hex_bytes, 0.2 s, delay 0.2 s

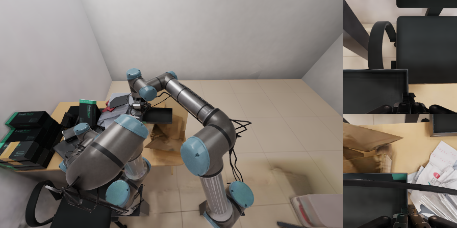R -185 706 591, 0 100 -1, -100 0 0, 3. L -483 925 340, 0 97 -23, -100 0 -2, 3. Camera 987, 1 77 64, 100 -1 0

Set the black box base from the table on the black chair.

800800800800800800FF77F681781F8118087EFFF0
